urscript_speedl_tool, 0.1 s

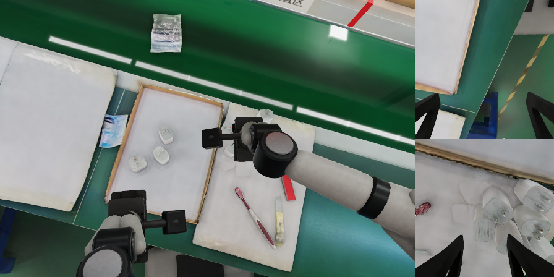R 161 686 176, 1 100 0, -3 0 100, 45. L -90 647 -12, 0 100 0, 9 0 -100, 89. Camera 796, 10 96 28, 99 -11 0

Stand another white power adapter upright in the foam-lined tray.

speedl(in_tool([-0.018, -0.006, 0.007, -0.03, 0.01, 0.04]), a=5) # right
rq_move(126) # right
speedl(in_tool([0.000, 0.000, 0.000, 0.00, 0.00, 0.00]), a=5) # left
rq_move(3) # left
